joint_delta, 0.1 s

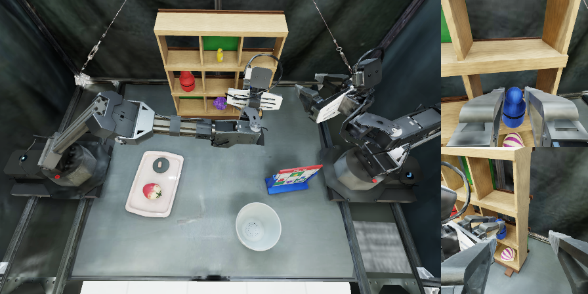R joints 22 -44 57 -83 76 103, 142 -237 310, 83 53 -18, 54 -84 -1, 60. L joints 2 49 -39 -98 -80 81, 233 -117 224, 97 -15 -17, -15 -99 0, 21. Camera -259 -7 723, 46 -1 -89, 1 -100 2

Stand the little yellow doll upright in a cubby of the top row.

R500500500500500500501 L514507487501513507479
